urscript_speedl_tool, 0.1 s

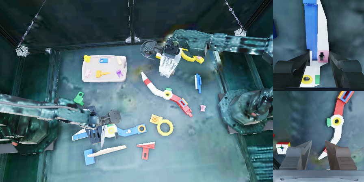R 138 673 366, 2 100 0, -39 0 -92, 31. L -182 780 134, 0 100 1, -27 -1 96, 42. Camera 795, -1 93 37, 100 1 0

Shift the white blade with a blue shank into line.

speedl(in_tool([0.000, 0.000, 0.000, 0.00, 0.00, 0.00]), a=5) # right
rq_move(109) # right
speedl(in_tool([0.000, 0.000, 0.000, 0.00, 0.00, 0.00]), a=5) # left
rq_move(147) # left
